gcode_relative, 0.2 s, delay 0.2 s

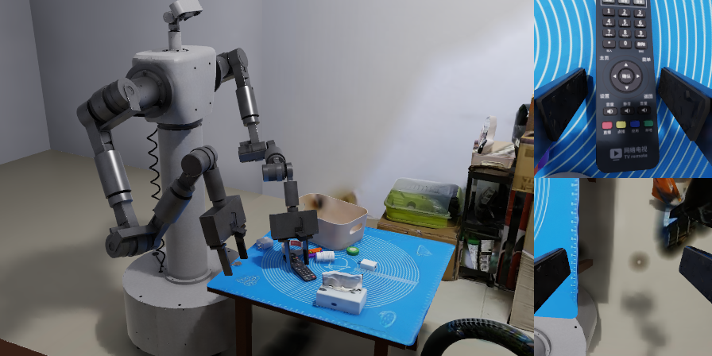R 398 -437 183, 26 -2 -97, -4 -100 1, 94. L 481 -101 25, 22 -32 -92, -67 -74 10, 60. Camera 941 -1679 931, -32 88 -34, 94 34 0

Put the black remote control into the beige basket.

T2 G91 G1 X0.2 Y-1.3 Z0.6 A-0.1 B0.0 C0.0 S2.6
